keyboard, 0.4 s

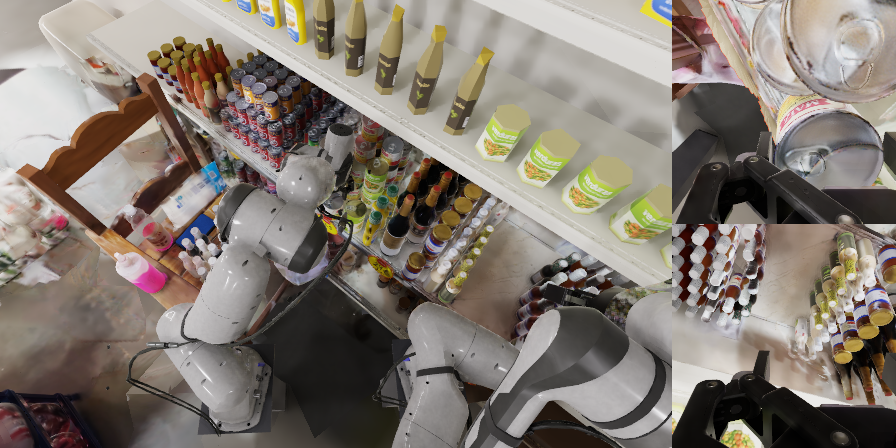R 438 611 181, 20 88 43, -94 5 34, 89. L 0 1095 686, -7 99 -9, 92 10 38, 87. Camera 1275, 1 88 48, 100 -1 0

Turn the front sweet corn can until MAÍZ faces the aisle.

L> a1 r1 w1 x50
